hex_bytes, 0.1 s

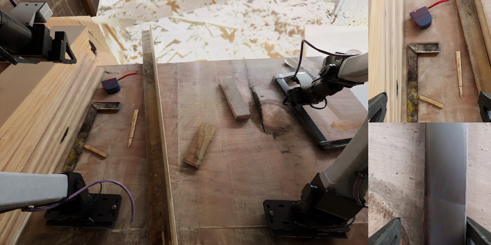R 435 540 493, -10 90 43, 99 4 16, 55. L -330 245 378, 1 85 52, 100 1 -4, 89. Camera 562, -2 81 59, 100 2 0

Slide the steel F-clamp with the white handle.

80C7FD7DF7FE80280960A80080080080080080000E
